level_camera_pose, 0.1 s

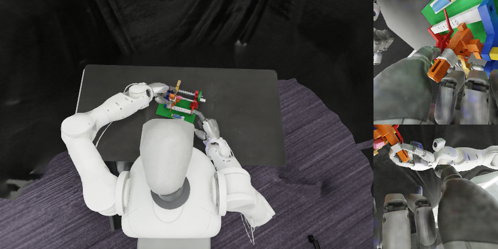R 34 1079 365, -85 20 48, -36 45 -82, 45, tips -43 -72 199, -39 -125 198, -17 -77 100, 3 -78 93, 23 -84 83. L -58 1129 495, 53 83 -19, 23 7 97, 25, tips -44 78 197, -43 114 198, -20 75 101, 1 77 96, 18 80 85. Camera 1240, 1 95 30, 100 -1 0
R509770341415520548464545418045t500500500i500500500m500500500r500500500l500500500 L485782374553583481523507597025t500500500i500500500m500500500r500500500l500500500

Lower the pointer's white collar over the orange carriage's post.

R508770341415520548464545418046 L485783374553583481523507597000i500501500
